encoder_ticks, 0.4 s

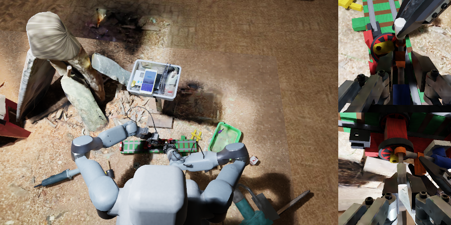R joints -10 58 -84 107 -94 -8 -59, 386 2 163, 63 27 -73, -34 94 5, 12. L joints 5 -50 72 -73 -38 -6 43, 388 31 145, -14 -70 -70, -99 14 6, 24. Camera 25 -30 1568, 40 1 -92, 3 -100 0
1937,2708,1087,3270,984,1954,1371,12,2109,1482,2872,1216,1619,1976,2535,24

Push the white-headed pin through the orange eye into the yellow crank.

1938,2707,1088,3271,982,1953,1370,0,2109,1482,2872,1216,1619,1976,2536,24
